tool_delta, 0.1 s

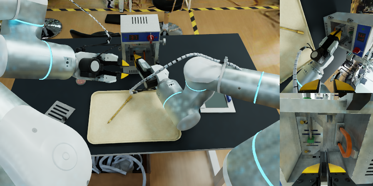R -13 742 788, -41 0 91, 0 100 0, 9. L -44 589 567, 64 60 48, 9 -68 73, 22. Camera 857, 1 79 62, 100 -1 0

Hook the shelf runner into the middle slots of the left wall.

R497497506500499500491 L500500500
